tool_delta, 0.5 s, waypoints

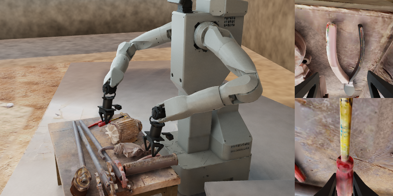R -257 833 1854, -14 98 -14, 70 0 -71, 22. L 16 835 1491, -22 97 -9, 43 1 -90, 67. Camera 889, 0 34 94, 100 0 0

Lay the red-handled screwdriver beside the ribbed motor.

R512509501505498523478 L497502435499500501502
